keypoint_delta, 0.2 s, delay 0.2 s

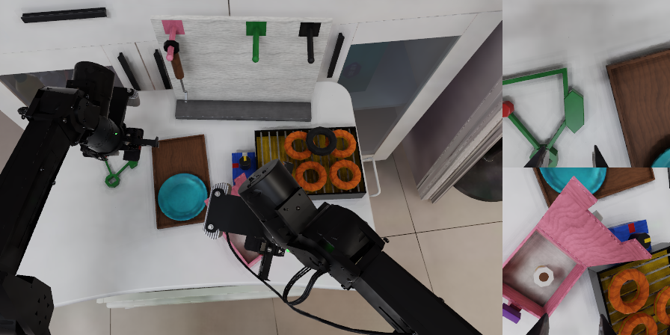R 15 608 167, -26 89 37, 24 -32 92, 33. L -249 694 317, 2 98 20, 100 0 -10, 32. Camera 761, 0 93 38, 100 0 0

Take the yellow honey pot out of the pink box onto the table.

R505520480481494501518507498 L500500500496500501504500500
